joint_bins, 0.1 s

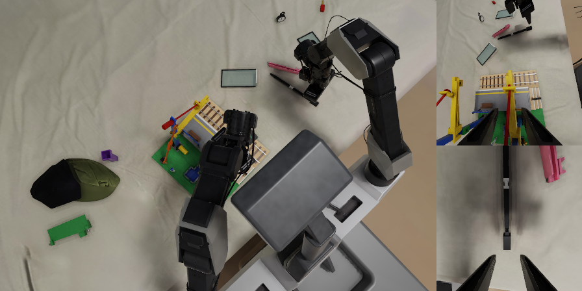R joints -14 118 -63 30 -2 -24, 266 -411 59, -28 -6 -96, 21 -98 0, 32. L joints -57 127 -122 57 18 38, 310 -42 228, 21 -22 -95, -98 -4 -21, 32. Camera 207 104 1060, 15 -14 -98, -67 -74 0

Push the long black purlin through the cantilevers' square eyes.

128 128 128 128 128 128 87 128 130 127 129 128 130 87
